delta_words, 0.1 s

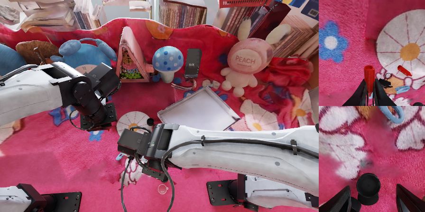R 11 514 71, -3 100 1, 34 0 94, 56. L -167 463 184, 4 100 1, 96 -4 29, 10. Camera 547, 3 86 50, 100 -4 0

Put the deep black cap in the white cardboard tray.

R right 3 down 14 near 3 tipnear 1 cw 1 tipright 1 open 1 L up 4 away 2 tipaway 1 close 10
